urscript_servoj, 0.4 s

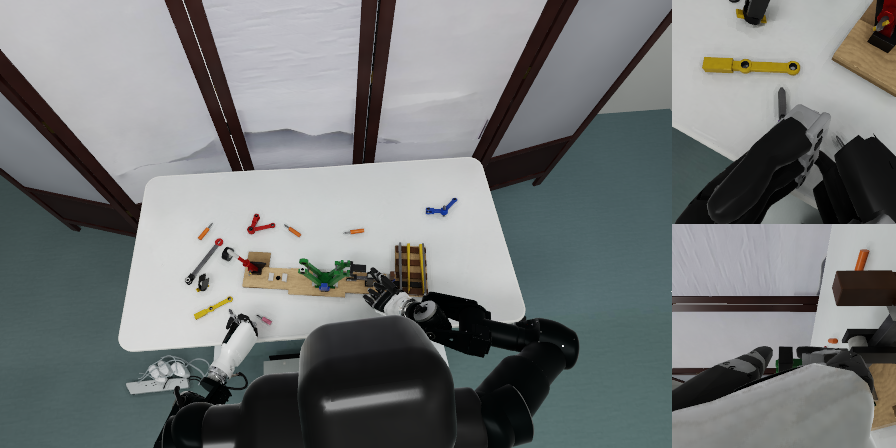R joints 38 -37 22 120 82 -41 42, 381 -109 127, 92 39 1, 1 0 -100, 20, tips -18 142 185, -14 179 189, -25 143 149, -46 148 144, -68 151 138. L joints 41 15 -87 -118 -129 22 -9, 275 268 50, 52 27 -81, 47 -88 0, 18, tips 45 121 189, 45 181 194, 49 130 149, 69 135 140, 89 138 130. Camera -7 12 1143, 47 -3 -88, -7 -100 0
servoj([0.6594, -0.6394, 0.3895, 2.0905, 1.4360, -0.7177, 0.7307]) # right
rq_move(202) # right
set_thumb([-0.018, 0.142, 0.185]) # right
set_index([-0.014, 0.179, 0.189]) # right
set_middle([-0.025, 0.143, 0.149]) # right
set_ring([-0.046, 0.148, 0.144]) # right
set_little([-0.068, 0.151, 0.138]) # right
servoj([0.7190, 0.2679, -1.5200, -2.0680, -2.2541, 0.3898, -0.1647]) # left
rq_move(206) # left
set_thumb([0.045, 0.121, 0.189]) # left
set_index([0.045, 0.181, 0.194]) # left
set_middle([0.049, 0.130, 0.149]) # left
set_ring([0.069, 0.135, 0.140]) # left
set_little([0.089, 0.138, 0.130]) # left

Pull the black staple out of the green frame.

servoj([0.7865, -0.6129, 0.2673, 2.0614, 1.5174, -0.6351, 0.7748]) # right
rq_move(183) # right
set_thumb([-0.018, 0.142, 0.184]) # right
set_index([-0.014, 0.178, 0.189]) # right
rq_move(192) # left
set_thumb([0.045, 0.122, 0.189]) # left
set_index([0.045, 0.180, 0.195]) # left
